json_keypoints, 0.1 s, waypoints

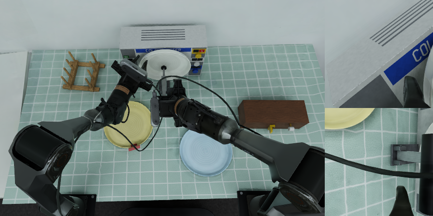R 327 -19 152, 59 25 -77, 80 1 61, 39. L 457 81 174, 92 -35 -17, -39 -79 -47, 25. Camera 3 -5 858, 38 2 -92, 0 -100 -2
{"right": {"points": [257.0, -48.9, 244.7, 303.9, -19.1, 134.4, 350.8, -18.8, 170.1]}, "left": {"points": [346.7, 122.7, 194.2, 448.4, 62.8, 162.9, 466.0, 98.9, 184.2]}}

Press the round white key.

{"right": {"points": [250.2, -53.9, 253.6, 295.9, -24.1, 142.6, 344.0, -23.8, 178.8]}, "left": {"points": [345.8, 122.8, 192.8, 447.1, 63.0, 159.8, 465.0, 99.0, 181.4]}}
